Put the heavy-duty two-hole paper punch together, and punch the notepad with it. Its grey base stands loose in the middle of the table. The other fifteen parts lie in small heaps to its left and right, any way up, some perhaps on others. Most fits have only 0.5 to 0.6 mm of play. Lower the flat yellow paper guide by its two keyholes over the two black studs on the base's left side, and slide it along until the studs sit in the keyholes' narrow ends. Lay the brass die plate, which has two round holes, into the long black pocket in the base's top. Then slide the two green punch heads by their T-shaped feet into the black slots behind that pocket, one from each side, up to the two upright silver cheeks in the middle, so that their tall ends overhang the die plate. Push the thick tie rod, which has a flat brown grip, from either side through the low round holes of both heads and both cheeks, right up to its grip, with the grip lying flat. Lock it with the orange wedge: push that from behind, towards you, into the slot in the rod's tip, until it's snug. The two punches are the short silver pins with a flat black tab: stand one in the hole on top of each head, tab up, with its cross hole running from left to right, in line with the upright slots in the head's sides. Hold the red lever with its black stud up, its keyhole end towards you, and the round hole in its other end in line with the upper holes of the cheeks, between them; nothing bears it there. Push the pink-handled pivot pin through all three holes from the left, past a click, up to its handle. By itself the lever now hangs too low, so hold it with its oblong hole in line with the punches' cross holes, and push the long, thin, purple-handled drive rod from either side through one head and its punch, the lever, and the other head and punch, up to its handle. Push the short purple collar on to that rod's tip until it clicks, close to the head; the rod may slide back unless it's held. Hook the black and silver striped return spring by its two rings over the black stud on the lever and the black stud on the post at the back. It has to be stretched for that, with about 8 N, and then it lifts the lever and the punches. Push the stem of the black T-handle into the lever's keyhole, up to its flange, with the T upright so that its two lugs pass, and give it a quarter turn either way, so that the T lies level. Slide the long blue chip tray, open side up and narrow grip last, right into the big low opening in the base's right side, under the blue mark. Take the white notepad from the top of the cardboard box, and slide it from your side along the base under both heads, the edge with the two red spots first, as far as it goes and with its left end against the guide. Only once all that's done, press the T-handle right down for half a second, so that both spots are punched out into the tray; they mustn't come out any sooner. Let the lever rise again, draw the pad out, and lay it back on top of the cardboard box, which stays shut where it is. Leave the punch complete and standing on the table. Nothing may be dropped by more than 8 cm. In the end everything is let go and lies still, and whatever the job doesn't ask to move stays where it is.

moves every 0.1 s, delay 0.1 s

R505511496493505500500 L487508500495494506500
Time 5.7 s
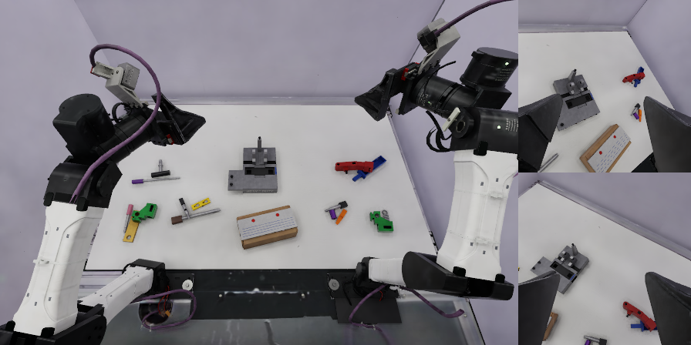C559 R564601364447525581584501555090 L462611351558515580576453454091

R509521492487511500500 L473516500490488511500
R516535486479518498500 L458524498484483519500
R520543481474523497500 L446526496481479525500
R523547476471525495500 L440530492478480529500
R525548472470527493500 L438537488474481531500
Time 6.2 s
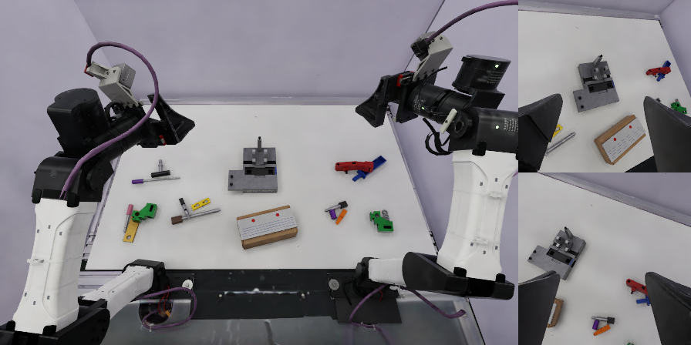C559 R568610361459541581591508541090 L452616351542534584587460473091

R528547470471527490500 L437540484471484532500
R528545470472527488500 L438539481470486532500
R527539473475525487500 L445533479472490529500
R526535476478522487500 L451527478475493526500
R519524484485516490500 L467516481483496518500
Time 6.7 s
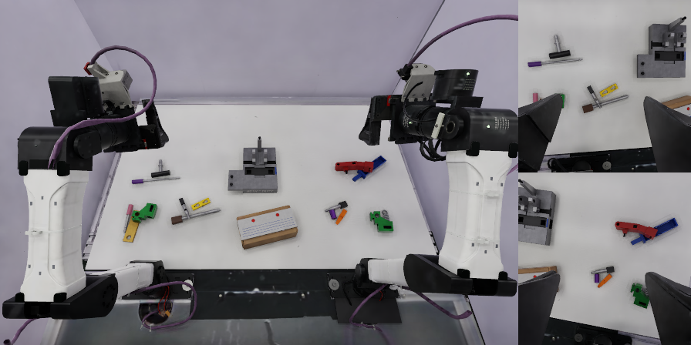C559 R575626351487570570599505513090 L432628349509568572599487500091

R514514489491511494500 L479507486490498512500
R508507494496506497500 L489500490496500507500
R504503497498504498500 L493495495499500504500
R502502498499503499500 L495494498
R502501499 L496493499
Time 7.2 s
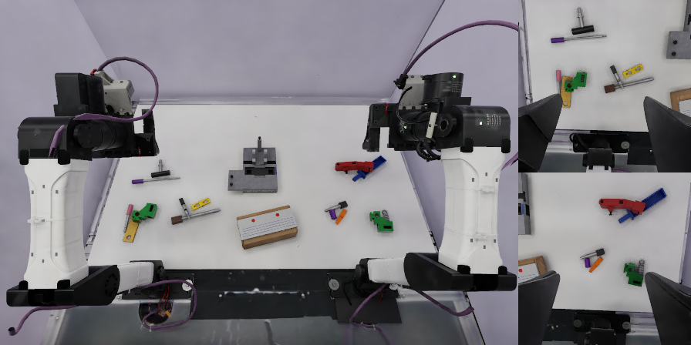C559 R579631348499577563600499503090 L426632345499578563600499502091

L497495500
L497498500
hold
hold
hold
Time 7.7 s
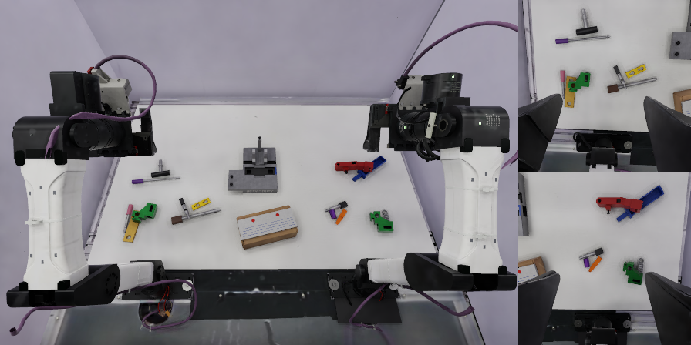C559 R579631348501578563600499500090 L425631344498577563600501502091

hold
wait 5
L513518506495510504460
L525538512490520508460
L536559513484530511460
L540573513479535513485
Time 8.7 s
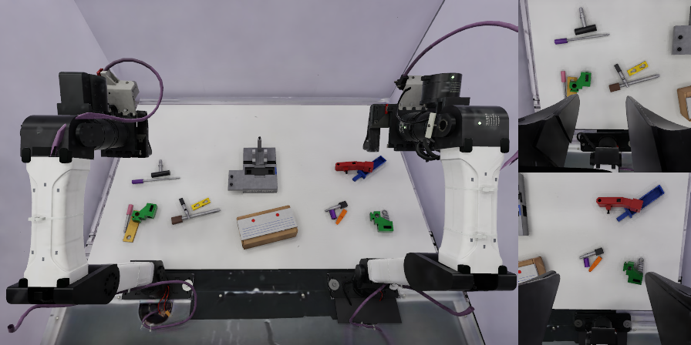C559 R579631348501578563600499500090 L428635345501580560600504493051

L538574511480535514490
L537571508482536513500
L537571505483537513500
L536571502483537512500
L536572500482538512500
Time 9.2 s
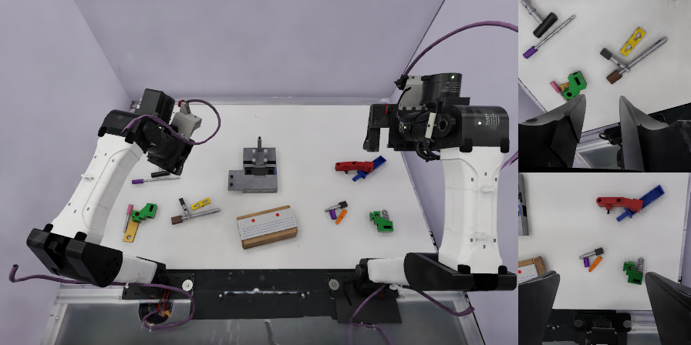C559 R579631348501578563600499500090 L442662348507594533586511450039

L536573497481538512500
L533569495482536510500
L531566492482533509500
L523553491487526506500
L518541491491519504500
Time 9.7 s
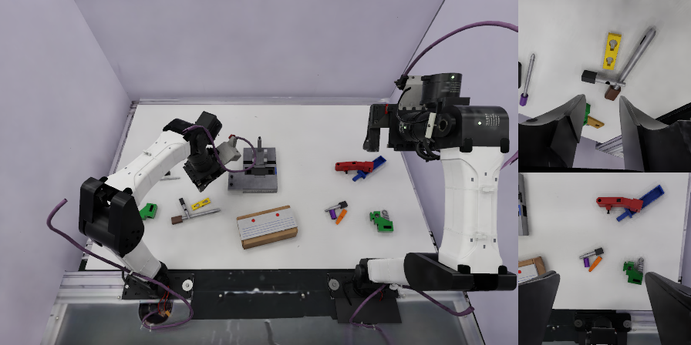C559 R579631348501578563600499500090 L455687349502600508556505417039

L503532491494510502500
L491527491495503501500
L489521491495500501500
L491516490495500501500
L495509492496500500500
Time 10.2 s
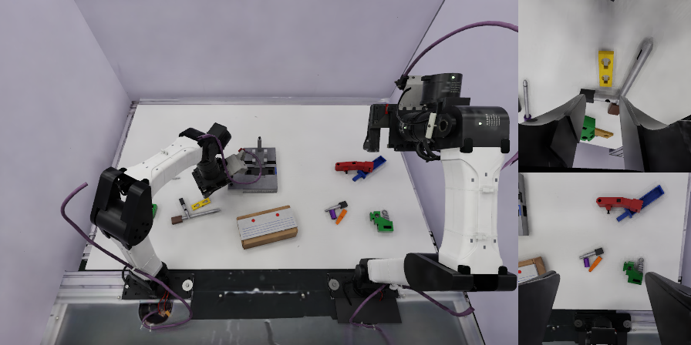C559 R579631348501578563600499500090 L456696348500600504547503412039

L498509490496501500500
L497509489495500501500
L497509488495500501500
L497507489495500501500
L498505491496500500500
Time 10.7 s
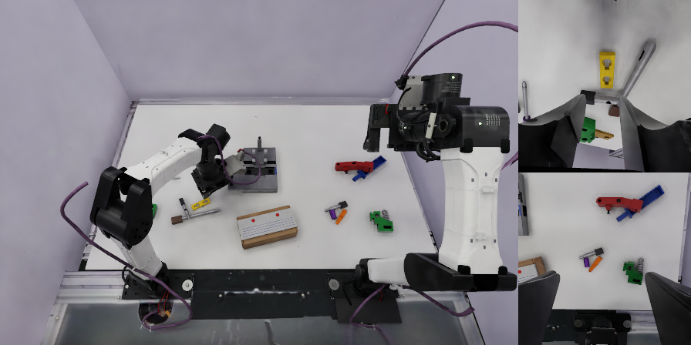C559 R579631348501578563600499500090 L456698348500600503547503412039

L500502494
L500501496
L500500498
L499499498
L499499498
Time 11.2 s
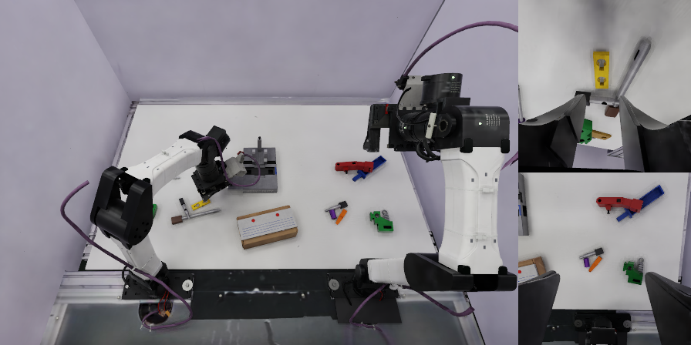C559 R579631348501578563600499500090 L456699347500600501547500412039

hold
hold
hold
hold
hold
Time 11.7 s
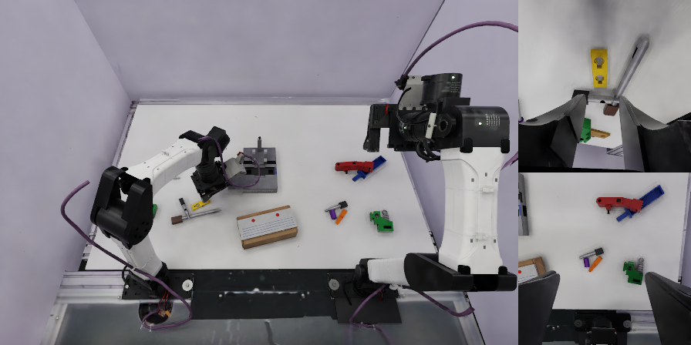C559 R579631348501578563600499500090 L456699346500600499547500412039

L497509501
L494518501502499500500
L492522500
L494522502
L499517507504500499500
L501515509505501499500
L501512508504501499500
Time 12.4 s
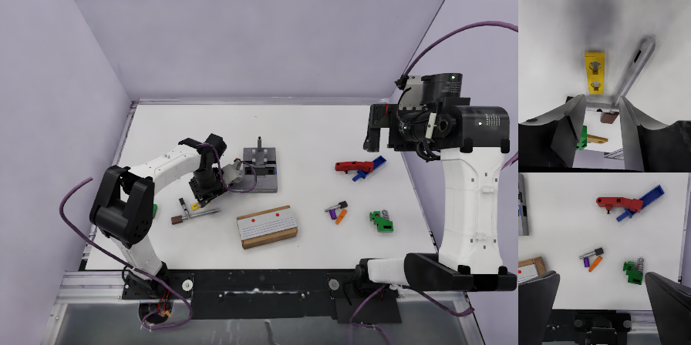C559 R579631348501578563600499500090 L453705344499600498548499412039

L500511506503500500500
L500511505
L499512505
L498513504
L498512504
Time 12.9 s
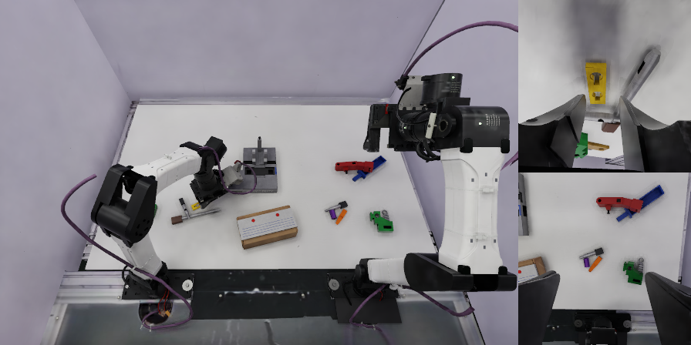C559 R579631348501578563600499500090 L453709344499600499548499412039

L499509505
L500506505
L500504505
L500503505
L500503504
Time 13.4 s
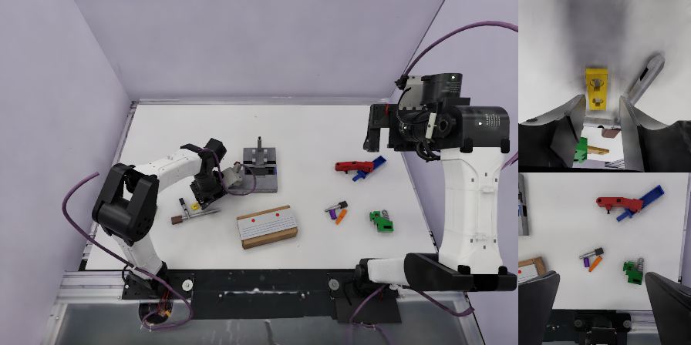C559 R579631348501578563600499500090 L452711344500600499548499412039

L499503503
L499502502
L499501501
hold
hold
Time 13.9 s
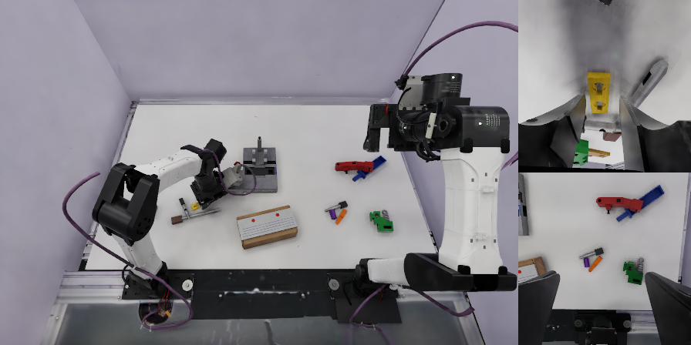C559 R579631348501578563600499500090 L452712345500600501548501412039

L499500500500501500461
L500500500500501500461
L500500500500500500475
hold
hold
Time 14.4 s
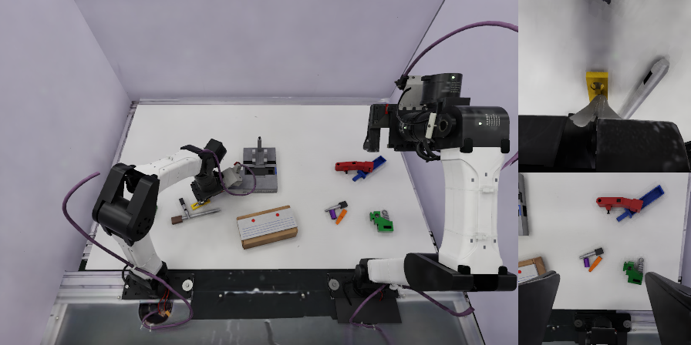C559 R579631348501578563600499500090 L452711345499600500548501412000

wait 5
L500500500500500500538
L500500501500500500538
L501500499500500499532
L501500497
L501500496
L501499497
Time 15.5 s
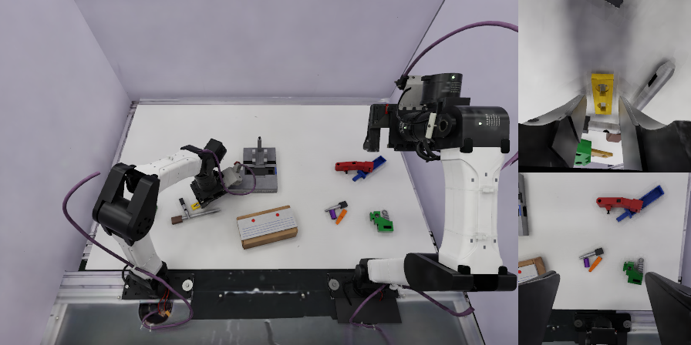C559 R579631348501578563600499500090 L452712346498600502548503412038

L501499497
L501499497
L500499498
L500498498
L500498498
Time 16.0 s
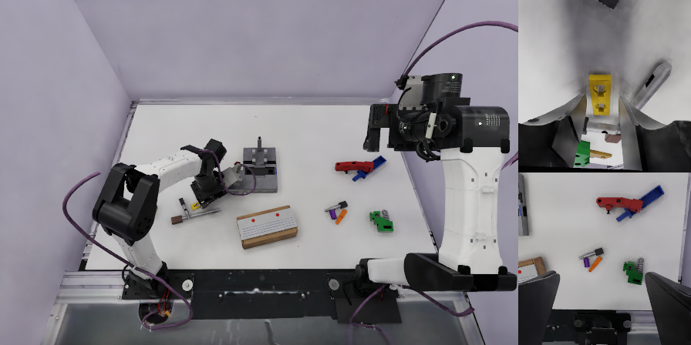C559 R579631348501578563600499500090 L452712346500600501548502412038

L499498498
L499498499
hold
hold
hold
hold
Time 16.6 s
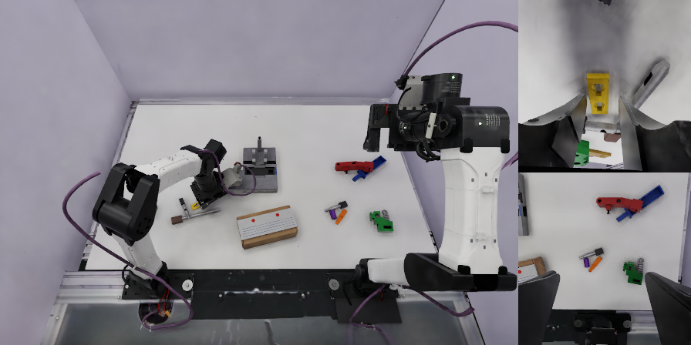C559 R579631348501578563600499500090 L452712345499600500548501412038

hold
L503490502
L505482502
L506474503
L509467507
L510464508503501499500
L510464507
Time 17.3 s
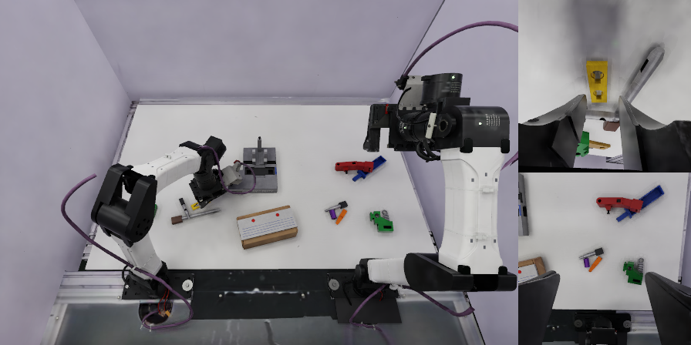C559 R579631348501578563600499500090 L452707345499600499548500412038

L508474504
L506483501
L506490500
L506492501
L507492503
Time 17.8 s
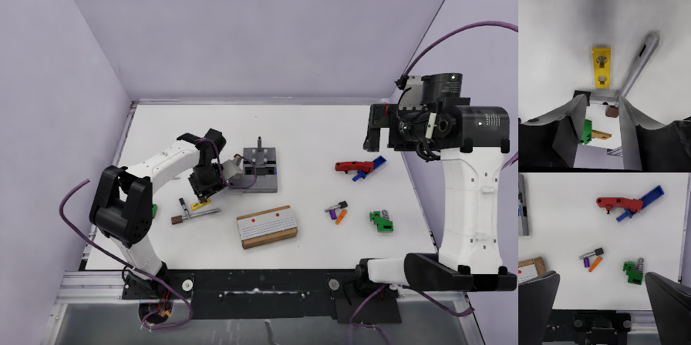C559 R579631348501578563600499500090 L453701346498600498548499412038

L508492504503500499500
L507493505503500499500
L505494505503500499500
L501497503
hold
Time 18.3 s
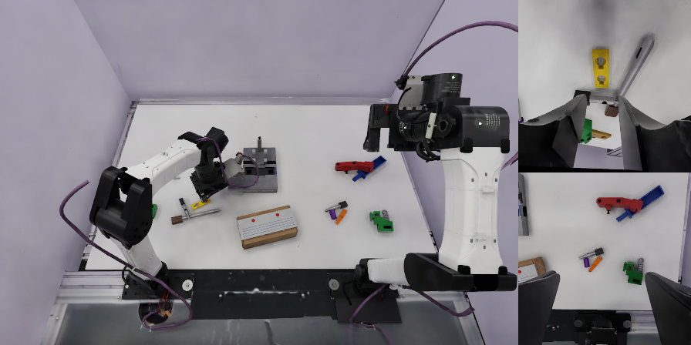C559 R579631348501578563600499500090 L454699346499600500548501412038

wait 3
L496511500500499501500
L494518500500498501500
L493522499
L493526498
L493525499
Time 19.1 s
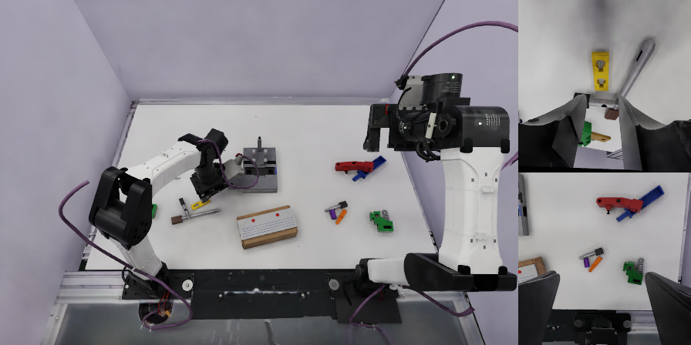C559 R579631348501578563600499500090 L454701346500600501548501412038

L494524500
L494520500
L493520500
L492520500
L492522499
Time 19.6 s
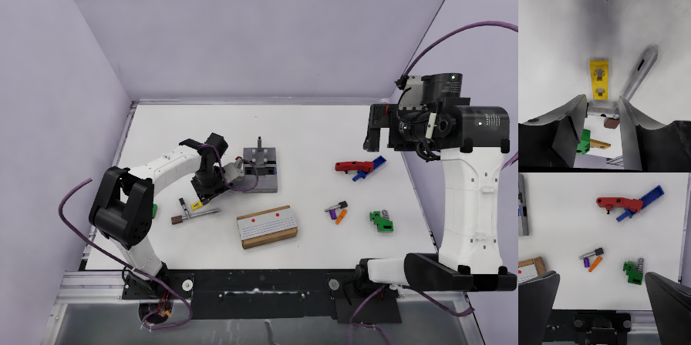C559 R579631348501578563600499500090 L454705346500600503548502412038

L491523497497499502500
L491523497497499502500
L492521497497499502500
L492519497497499502500
L493518497497499502500
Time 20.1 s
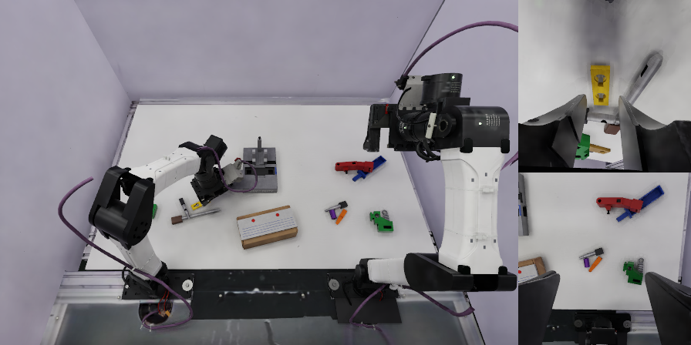C559 R579631348501578563600499500090 L454707346501600503548503413038

L493517497497499502500
L492517496496499502500
L492516496496499503500
L493514496496500502500
L496509498
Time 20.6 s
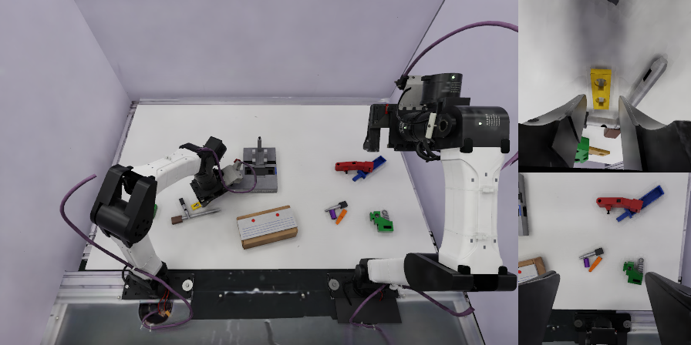C559 R579631348501578563600499500090 L453710346500600502549501413038

L498503500
hold
hold
hold
hold
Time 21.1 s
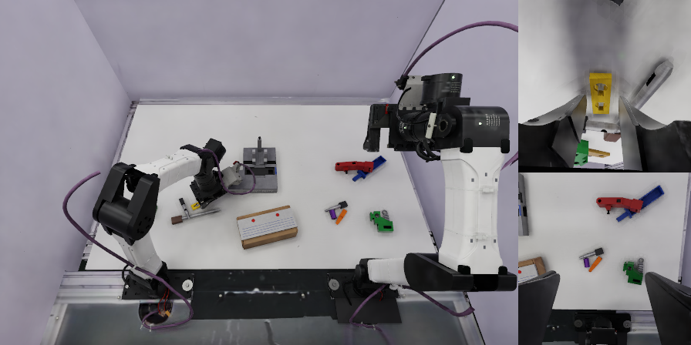C559 R579631348501578563600499500090 L452712345499600501549501413038

L500499499500500500462
L500499499500500500462
L500499499500500500475
L500499499500500500482
L500499499500500500481
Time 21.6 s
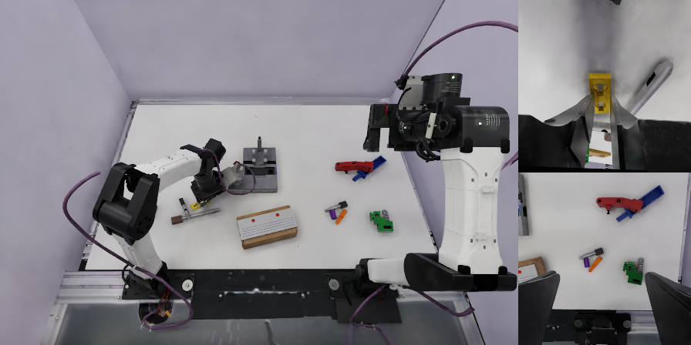C559 R579631348501578563600499500090 L452712345499600501549501413020

L500499499500500500481
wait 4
L505478498501501500490
L511456497503502499490
L514452498501494500490
L518452503501486500490
L525461510500472500490
L529471511498462501490
L533476515496456501490
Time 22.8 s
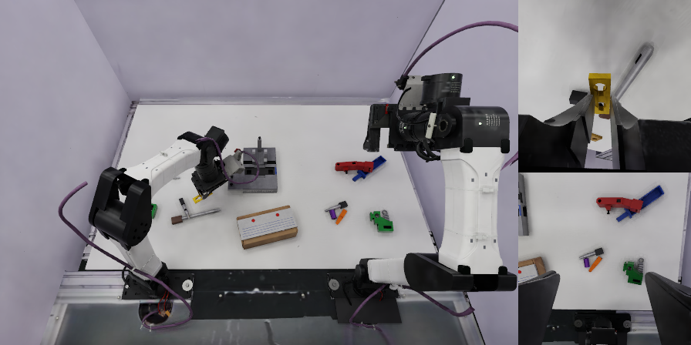C559 R579631348501578563600499500090 L456698347500600503559502419020

L536479516496453501490
L534479516496451501490
L533478516497450500490
L532478518498451500490
L532479520498453499490
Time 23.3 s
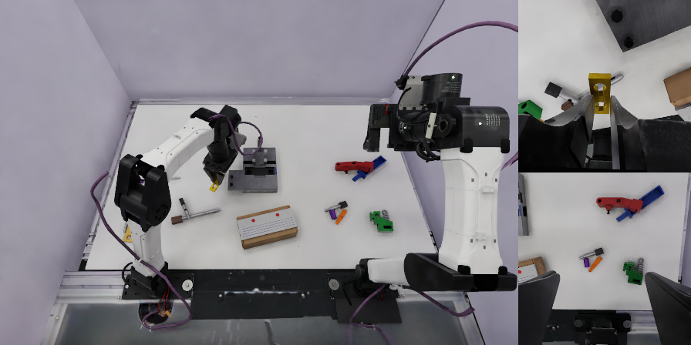C559 R579631348501578563600499500090 L468690356500600502591501459020

L529486519499461499490
L525494517499469499490
L518512512499480499490
L515527510500488499490
L509533503499494500490
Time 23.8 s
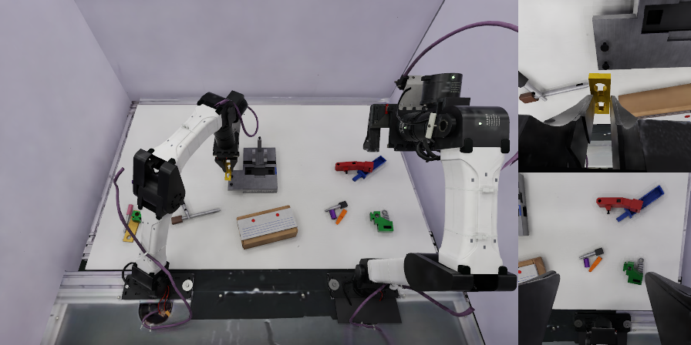C559 R579631348501578563600499500090 L476686364501600503600499497020

L506536498497496501490
L506526499
L508515502
L509509505
L508507504
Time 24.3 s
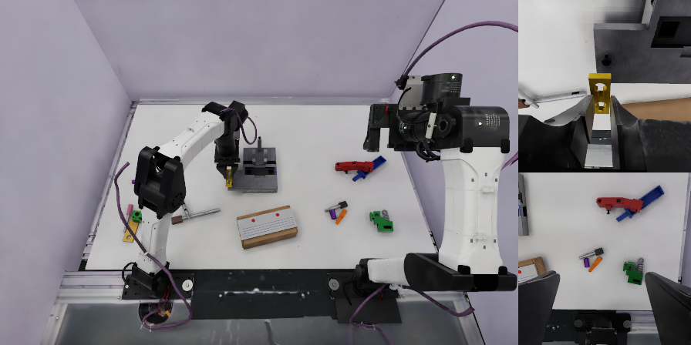C559 R579631348501578563600499500090 L476695362499600499600501500020

L507506503
L507506502
L506506501
L505504501
L503501501
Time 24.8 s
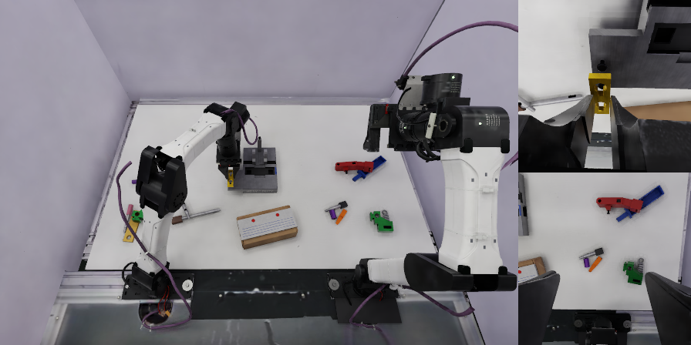C559 R579631348501578563600499500090 L477696363499600499600501501020

L501499502
L500498501
L500498501
hold
L500498501
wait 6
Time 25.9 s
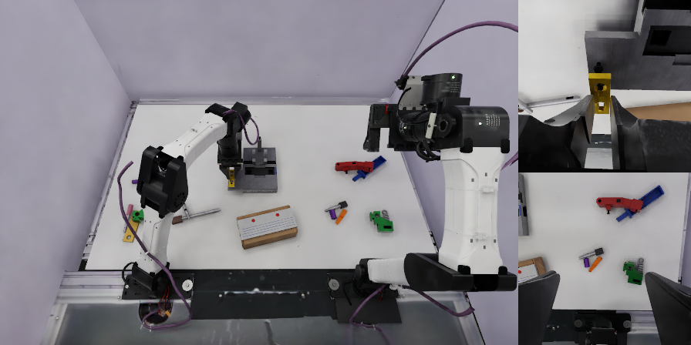C559 R579631348501578563600499500090 L478696363500600500600500502020

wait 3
L500503499500501504490
L500506499500501507490
L500509499500501510490
L499509497500501510490
L497507497500500508490
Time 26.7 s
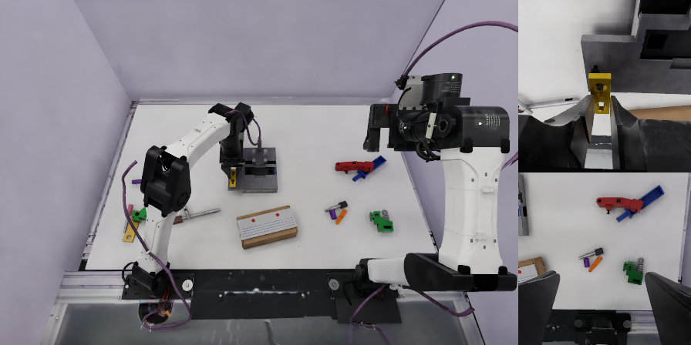C559 R579631348501578563600499500090 L479698364497600500600503500020

L495503498501499506490
L495501500501499504490
L495501500501499503490
L496501500501499503490
L496502500501499503490
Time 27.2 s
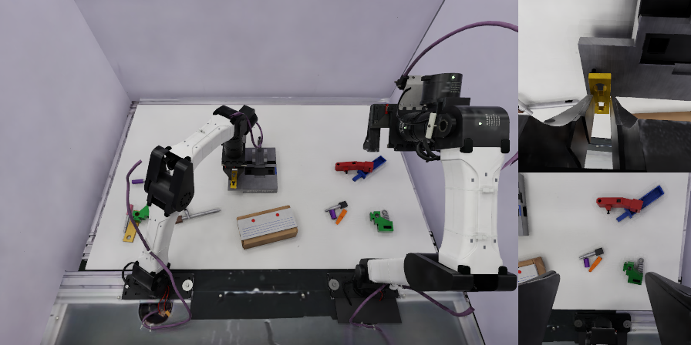C559 R579631348501578563600499500090 L479699363493600500600507500020

L496502499501499503490
L496502499
L497502498
L498502497
L498502496
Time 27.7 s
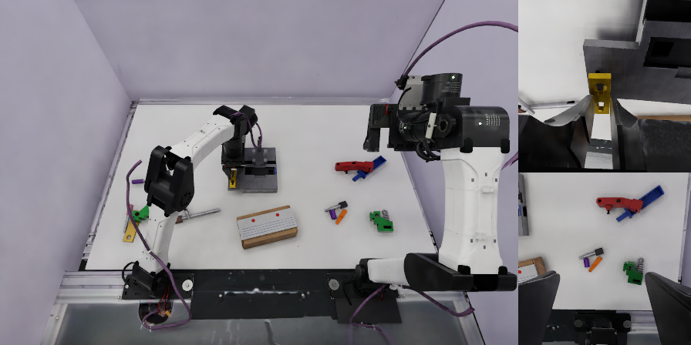C559 R579631348501578563600499500090 L478699364491600501600509501020

L499501497
hold
L501498500
L501498501
L501498500
L501498501
L501498501
L501498501
L501498501
hold
hold
L501498501
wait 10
L500499501
hold
L500500501
hold
L499501501
hold
hold
L499502501
L499502501
L499502501
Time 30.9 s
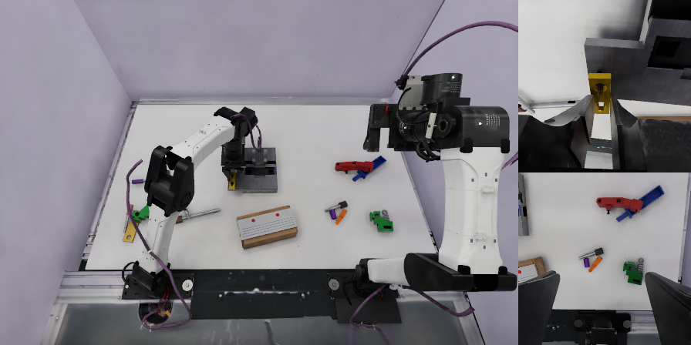C559 R579631348501578563600499500090 L478700363490600500600510501020

L498503500
L498503499
L498503498
L499502498
L499502498
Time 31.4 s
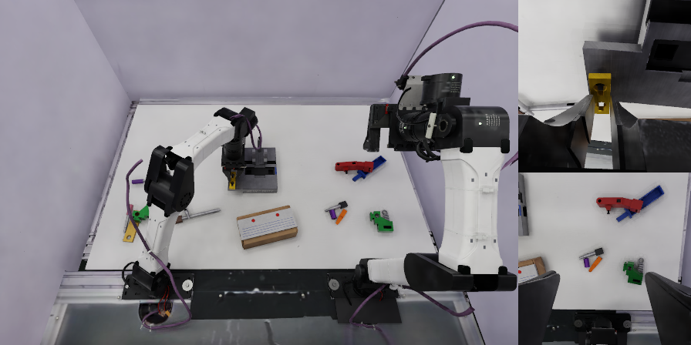C559 R579631348501578563600499500090 L478701363491600501600509501020

L499502499
L498502499
L498502499
L498502499
L498502499
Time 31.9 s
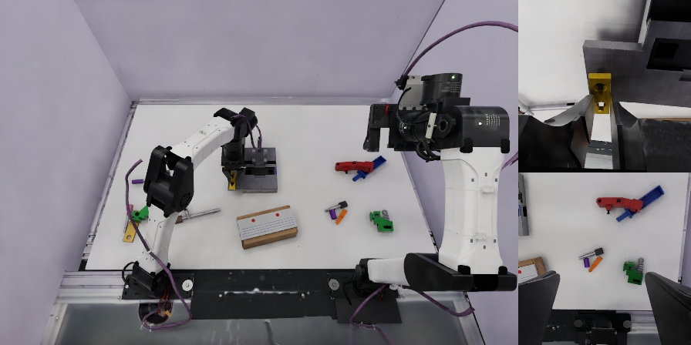C559 R579631348501578563600499500090 L478701363491600501600509501020

L498502500
L498502500
L498502500
L497502500
L497502500
L497502500
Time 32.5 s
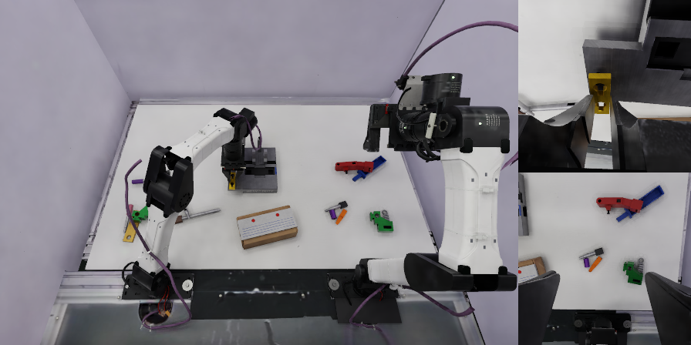C559 R579631348501578563600499500090 L478701363491600501600509500020

L497503500499499500490
L497504500
L498504500499499499490
L498505500499499498490
L498505500
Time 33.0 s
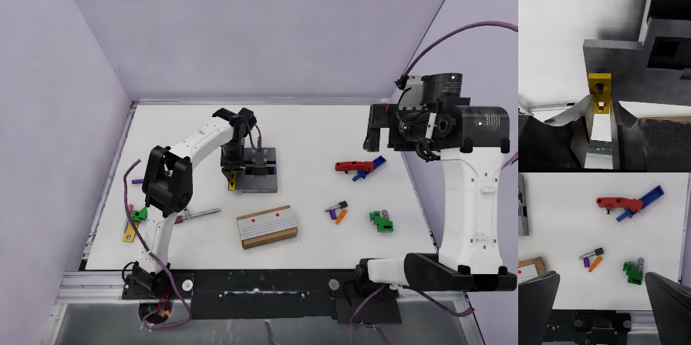C559 R579631348501578563600499500090 L478701363492600501600508501020

L498506500
L499507500499500498490
L499508500499500497490
L499509501499500496490
L500510501499501496490
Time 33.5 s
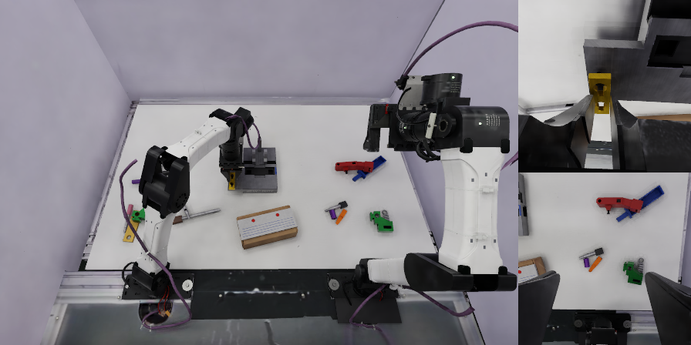C559 R579631348501578563600499500090 L478701363496600501600504501020

L500510501
L500510501
L500510501
L500510501
L500510501
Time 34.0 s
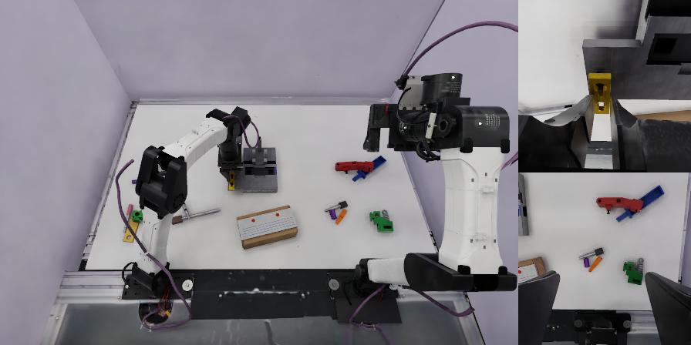C559 R579631348501578563600499500090 L477701363500600501600500501020

L500510501
L499510501
L499510501
L499503500
L498495500
L498493499498499501490
L497490499
L498490501
L500491505501499500490
L502492506
L503493505
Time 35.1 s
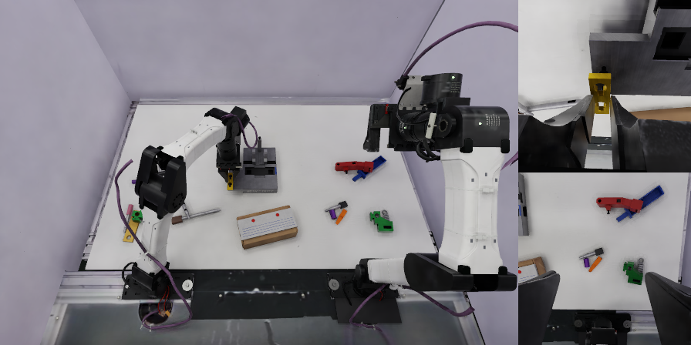C559 R579631348501578563600499500090 L476700362499600499600501501020

L503494505
L503494505
L503494505
L502494505
L501496503
hold
L499502499
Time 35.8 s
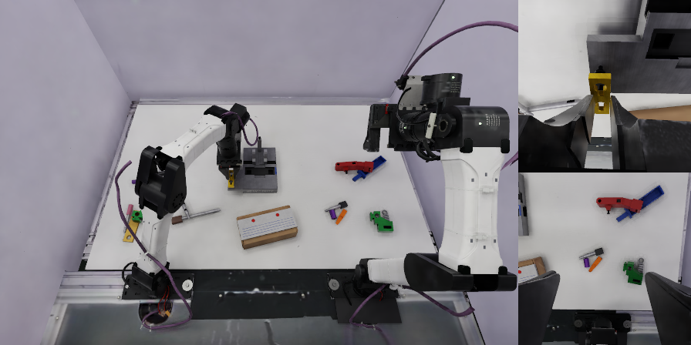C559 R579631348501578563600499500090 L477698363500600501600500501020

L499502499
L500502500
L500502500
L500502500
L501502500
L501502500
L501502500
L501502500
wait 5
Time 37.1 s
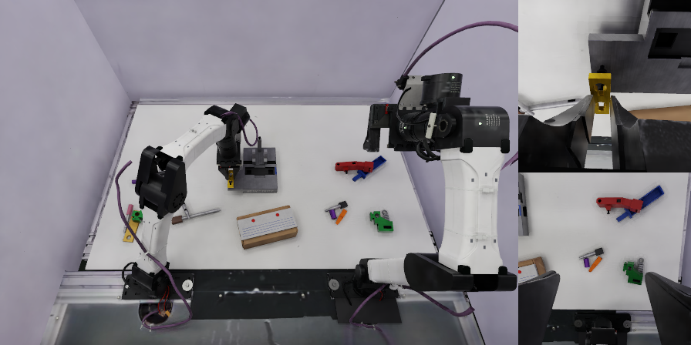C559 R579631348501578563600499500090 L477698363499600501600501501020

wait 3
L499502501500500495490
L498504501501500490490
L498504500500501490490
L497502499500501492490
L500494500502502494490
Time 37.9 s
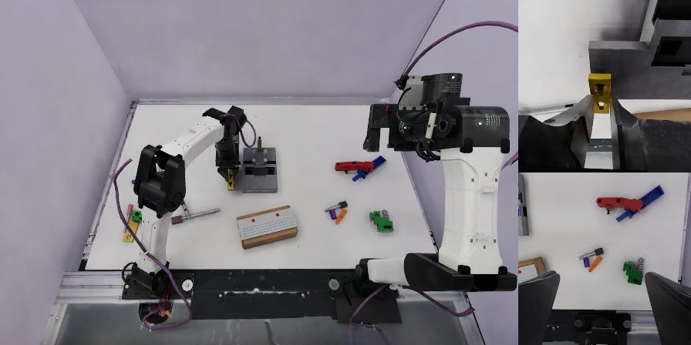C559 R579631348501578563600499500090 L476701363503600499600497504020

L501495500503503496490
L500495500503502496490
L500496500503502496490
L500496500503502496490
L500496500503502496490
L500496500503502496490
